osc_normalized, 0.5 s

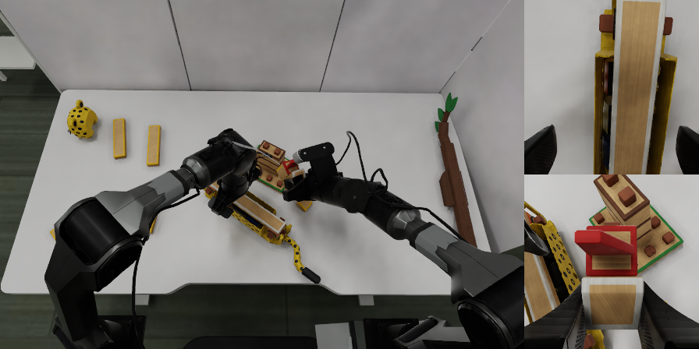R 328 -84 148, 46 46 -75, 45 -86 -25, 31. L 301 55 109, 0 5 -100, 85 -53 -2, 84. Camera 4 -2 856, 43 -1 -90, 2 -100 2

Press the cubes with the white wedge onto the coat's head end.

[0.000, -0.070, 0.018, 0.232, 0.284, -0.322, 1.00, 0.001, -0.008, -0.006, 0.007, -0.002, -0.012, -0.73]
